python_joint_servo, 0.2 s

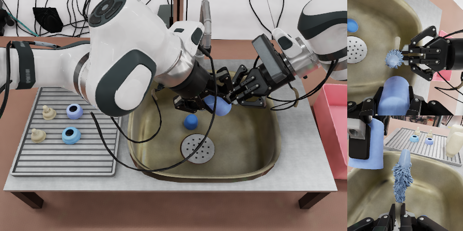R joints 21 8 3 -122 64 120 -126, 463 -128 261, -18 77 -61, 94 31 11, 12. L joints -32 13 -25 -109 -18 153 -53, 400 -91 333, 13 -57 -81, 17 -79 59, 44. Camera -1 7 873, 56 1 -83, 2 -100 0
right.servo_j([0.375, 0.143, 0.046, -2.121, 1.109, 2.100, -2.202])
right.gripper.move(0.012)
left.servo_j([-0.557, 0.221, -0.442, -1.911, -0.319, 2.662, -0.924])
left.gripper.move(0.044)

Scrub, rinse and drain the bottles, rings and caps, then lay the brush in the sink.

right.servo_j([0.367, 0.128, 0.054, -2.138, 1.118, 2.107, -2.194])
right.gripper.move(0.000)
left.servo_j([-0.554, 0.216, -0.443, -1.914, -0.322, 2.662, -0.924])
left.gripper.move(0.004)
